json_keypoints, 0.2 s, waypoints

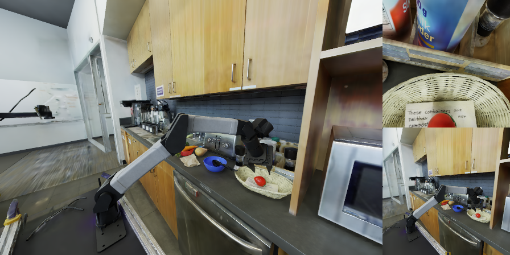R 556 -259 92, 65 -7 -76, 15 -96 22, 58. Camera 10 -450 397, 61 77 -19, 78 -63 -3
{"arm": {"points": [478.4, -250.6, 183.1, 550.4, -221.5, 83.6, 562.1, -296.9, 100.7]}}

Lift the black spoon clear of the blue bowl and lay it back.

{"arm": {"points": [471.6, -236.8, 217.6, 529.3, -207.5, 109.3, 556.9, -276.3, 133.4]}}
